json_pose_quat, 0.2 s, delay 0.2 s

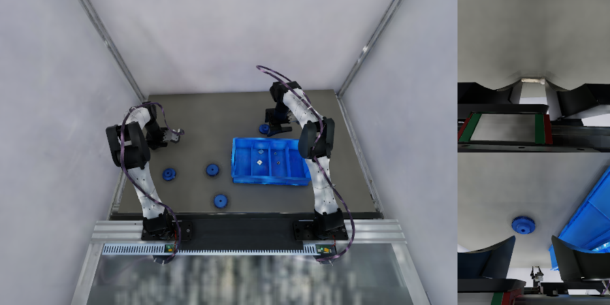R 475 -151 55, 0 0 -100, -100 -6 0, 83. L 423 432 13, -1 3 -100, -100 4 1, 49. Camera -103 19 855, 48 4 -87, 0 -100 -4
{"right": {"position": [0.475, -0.151, 0.055], "rotation": [0.003, -0.728, 0.686, -0.001], "gripper": 0.083}, "left": {"position": [0.423, 0.432, 0.013], "rotation": [0.007, -0.692, 0.722, 0.012], "gripper": 0.049}}

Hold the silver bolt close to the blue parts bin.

{"right": {"position": [0.486, -0.149, 0.061], "rotation": [0.018, -0.709, 0.705, -0.001], "gripper": 0.084}, "left": {"position": [0.421, 0.428, 0.013], "rotation": [-0.003, -0.680, 0.733, 0.005], "gripper": 0.072}}
